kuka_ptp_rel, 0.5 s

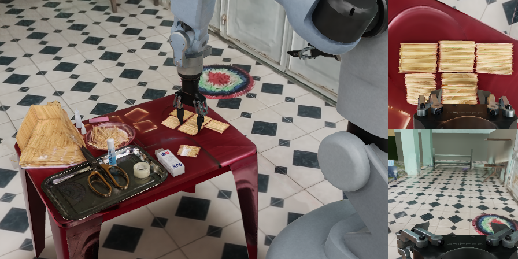R joints -75 81 33 115 7 -24 -6, 537 -232 124, 95 11 -29, 12 -99 2, 103. L joints 123 71 -40 -92 -95 20 19, 460 256 12, 0 0 -100, -91 -41 0, 62. Camera -577 893 793, 71 -45 -55, -53 -85 0

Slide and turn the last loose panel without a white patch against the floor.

L: PTP_REL {A1 -0.75, A2 -0.13, A3 -0.23, A4 -3.08, A5 -0.95, A6 0.31, A7 -5.33}
L: GRIP(77.8)
